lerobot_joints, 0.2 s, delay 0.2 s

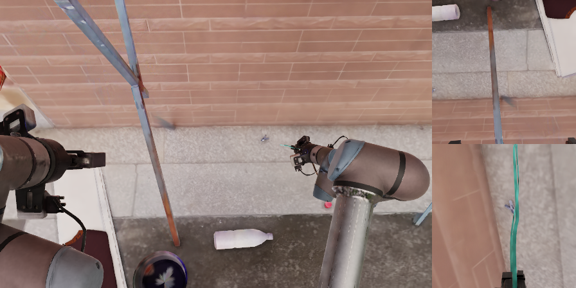R joints 73 -15 89 -196 -62 266, 766 -270 368, 58 32 -75, -82 17 -55, 5. L joints 73 -126 112 -103 -83 -15, 376 361 1038, 48 -1 -88, 1 100 -1, 88. Camera 82 73 1631, 49 0 -87, 1 -100 0
{"right_j1.pos": 73.0, "right_j2.pos": -14.8, "right_j3.pos": 89.4, "right_j4.pos": -196.0, "right_j5.pos": -62.0, "right_j6.pos": 266.0, "right_grip.pos": 5, "left_j1.pos": 72.5, "left_j2.pos": -125.8, "left_j3.pos": 112.2, "left_j4.pos": -103.4, "left_j5.pos": -82.6, "left_j6.pos": -14.6, "left_grip.pos": 100}

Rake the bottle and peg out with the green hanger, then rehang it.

{"right_j1.pos": 85.1, "right_j2.pos": -5.6, "right_j3.pos": 62.7, "right_j4.pos": -185.9, "right_j5.pos": -72.3, "right_j6.pos": 282.3, "right_grip.pos": 0, "left_j1.pos": 72.5, "left_j2.pos": -125.8, "left_j3.pos": 112.2, "left_j4.pos": -103.4, "left_j5.pos": -82.6, "left_j6.pos": -14.6, "left_grip.pos": 100}
